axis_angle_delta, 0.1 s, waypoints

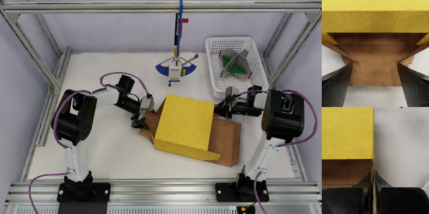R 348 -222 70, 24 96 -17, 97 -24 -2, 2. L 309 53 51, -19 -84 -52, -97 22 -1, 83. Camera -167 1 954, 51 1 -86, 0 -100 -1

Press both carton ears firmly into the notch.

right position: 0.0 0.1 -0.5; rotation: -0.91 0.39 0.13 1.2; gripper: 0.0
left position: -0.7 -1.0 -0.6; rotation: -0.39 0.86 -0.32 1.5; gripper: 8.4
